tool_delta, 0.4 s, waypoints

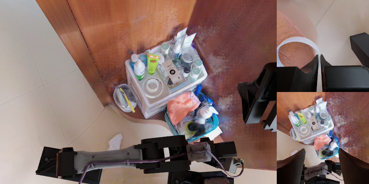R 204 326 118, -7 52 85, 100 0 8, 60. L 298 1006 17, 36 92 -16, -41 0 -91, 4. Camera 1028, 0 95 31, 100 0 0

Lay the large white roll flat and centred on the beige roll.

R502501502500501501501 L508499489500500500496
